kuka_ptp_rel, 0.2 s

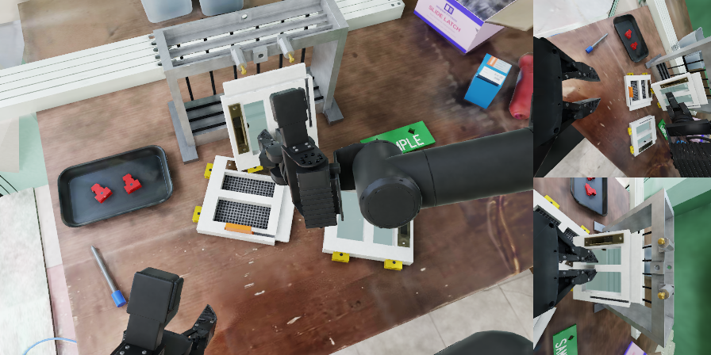R joints -73 -43 99 -113 -103 -5 -69, 550 -110 114, 78 -3 -62, -4 -100 0, 16. L joints -93 77 -114 -153 107 30 50, 293 120 133, 47 -33 -82, -57 -82 0, 43. Camera 155 50 783, 42 -15 -89, -34 -94 0

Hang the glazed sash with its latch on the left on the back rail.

R: PTP_REL {A1 -1.30, A2 2.07, A3 -0.75, A4 5.56, A5 -2.04, A6 2.02, A7 3.45}
R: GRIP(0.0)
L: GRIP(44.3)
